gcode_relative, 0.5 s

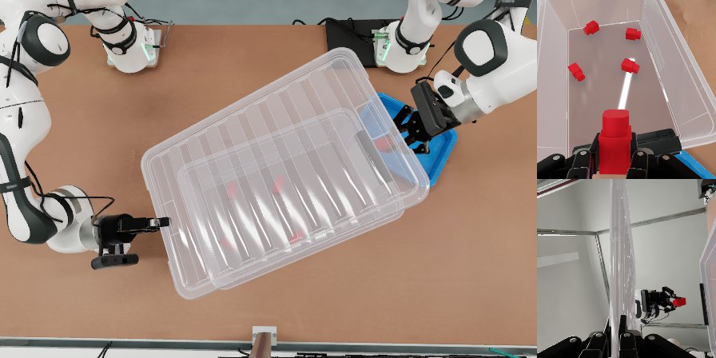R 713 -223 309, -7 94 34, -14 33 -93, 10. L 488 342 276, 12 -59 -80, -98 -20 0, 32. Camera 865 35 1058, -33 -2 -94, -1 100 -2

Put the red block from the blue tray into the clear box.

T1 G91 G1 X0.2 Y-0.4 Z0.0 A0.0 B0.0 C0.0 S0.6
T2 G91 G1 X27.9 Y-78.9 Z-74.7 A-3.8 B-0.9 C1.2 S0.2
